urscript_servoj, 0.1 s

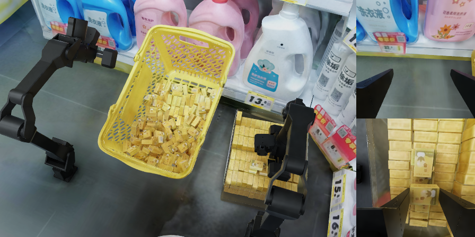R joints 3 82 70 -81 -7 -98, 223 -317 144, -4 12 -99, 98 20 -2, 38. L joints 1 70 73 -44 0 0, 352 357 277, 76 1 -65, 2 -100 0, 86. Camera -406 -253 1064, 58 24 -78, 38 -92 0
servoj([0.0582, 1.4263, 1.2261, -1.4120, -0.1213, -1.7118]) # right
rq_move(142) # right
servoj([0.0197, 1.2162, 1.2754, -0.7643, 0.0031, 0.0031]) # left
rq_move(0) # left

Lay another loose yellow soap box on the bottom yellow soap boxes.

servoj([0.0601, 1.4240, 1.1980, -1.3843, -0.1189, -1.7128]) # right
rq_move(158) # right
